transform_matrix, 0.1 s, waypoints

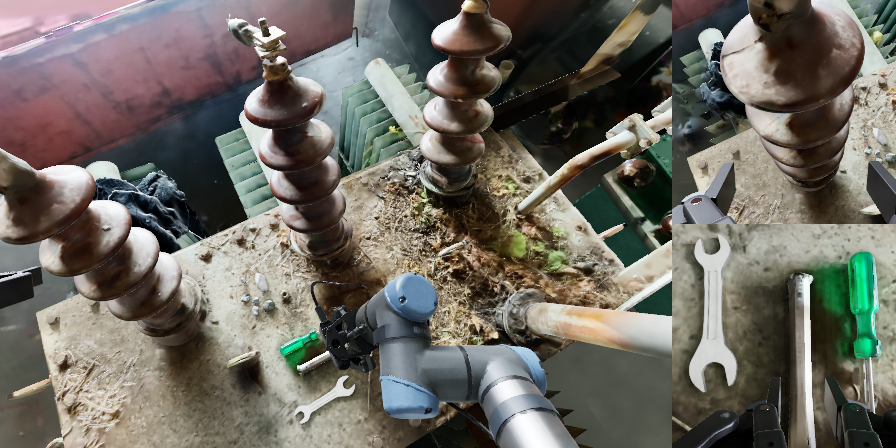R 304 -67 40, -17 35 -92, 90 43 0, 32. L 374 345 433, 49 2 -87, 1 -100 -2, 87. Camera 250 -44 857, 39 -3 -92, -4 -100 2
right matrix: -0.393 0.903 -0.172 0.304 0.832 0.429 0.352 -0.067 0.391 -0.004 -0.920 0.040; gripper: 0.032
left matrix: 0.874 0.009 0.486 0.374 -0.001 -1.000 0.021 0.345 0.486 -0.019 -0.874 0.433; gripper: 0.087

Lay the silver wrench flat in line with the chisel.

right matrix: -0.397 0.902 -0.170 0.304 0.831 0.432 0.351 -0.067 0.390 -0.002 -0.921 0.063; gripper: 0.033
